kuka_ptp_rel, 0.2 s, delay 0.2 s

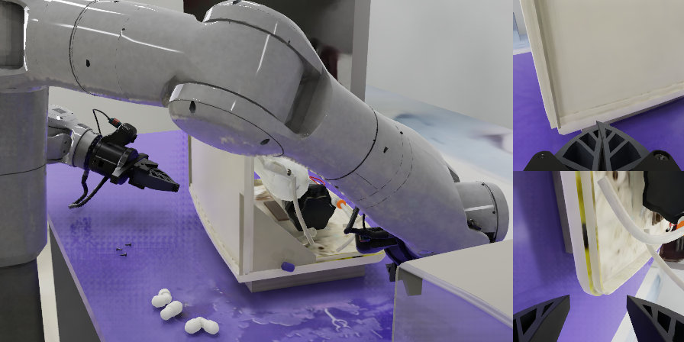R joints -7 -34 -32 -62 -41 -48 -30, 516 -232 62, 27 80 -54, 14 52 84, 43. L joints 132 -93 -114 -128 2 9 -59, 304 170 61, 75 -57 -33, -60 -80 2, 0. Camera -54 -954 468, 41 86 -31, 90 -43 1

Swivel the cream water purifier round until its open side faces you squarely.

R: PTP_REL {A1 3.07, A2 0.49, A3 -4.65, A4 -1.01, A5 -1.59, A6 0.17, A7 -4.24}
R: GRIP(44.0)
L: PTP_REL {A1 0.99, A2 -2.03, A3 1.08, A4 0.29, A5 1.73, A6 -1.35, A7 2.42}
